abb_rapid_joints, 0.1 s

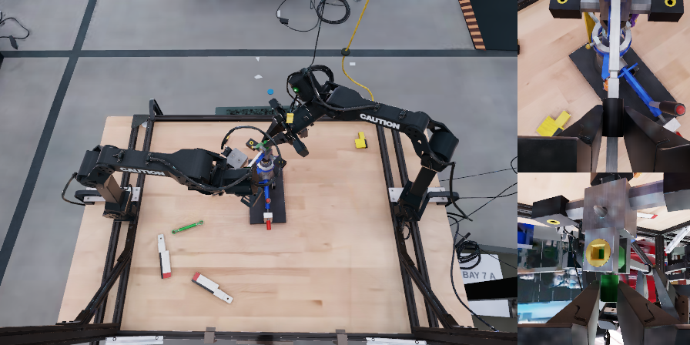R joints -33 102 86 -29 -48 144, 136 -7 245, -37 80 -48, -91 -41 1, 12. L joints -6 103 101 -73 -27 -56, 38 68 224, 43 -29 -86, -59 -81 -2, 14. Camera -300 -2 1023, 40 2 -92, 1 -100 -2
T_ROB_R: MoveAbsJ [-32.8,101.9,85.7,-29.3,-47.8,144.3], vmax, fine, tool0;
T_ROB_R: g_MoveTo 11.9;
T_ROB_L: MoveAbsJ [-6.0,102.8,101.5,-72.8,-27.5,-55.5], vmax, fine, tool0;
T_ROB_L: g_MoveTo 13.6;

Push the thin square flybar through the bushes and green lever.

T_ROB_R: g_MoveTo 0.0;
T_ROB_L: MoveAbsJ [-5.4,103.4,102.3,-72.7,-27.3,-54.7], vmax, fine, tool0;
T_ROB_L: g_MoveTo 0.0;
